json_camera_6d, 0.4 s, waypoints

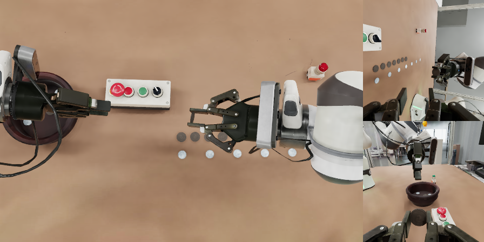R 29 -7 665, -96 -10 27, 14 -98 16, 28. L -165 -27 652, 94 9 32, 33 -21 -92, 38. Camera 892, 2 -18 -98
{"right": {"position": [0.029, -0.007, 0.665], "rotation": [-0.245, -0.194, -0.950, 0.142, -0.976, 0.163], "gripper": 0.028}, "left": {"position": [-0.165, -0.027, 0.652], "rotation": [0.014, -0.974, 0.228, 0.331, -0.211, -0.920], "gripper": 0.038}}

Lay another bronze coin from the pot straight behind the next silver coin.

{"right": {"position": [0.154, 0.007, 0.708], "rotation": [-0.683, -0.156, -0.714, 0.072, -0.987, 0.147], "gripper": 0.000}, "left": {"position": [-0.280, -0.036, 0.683], "rotation": [0.028, -0.954, 0.299, 0.758, -0.175, -0.628], "gripper": 0.038}}
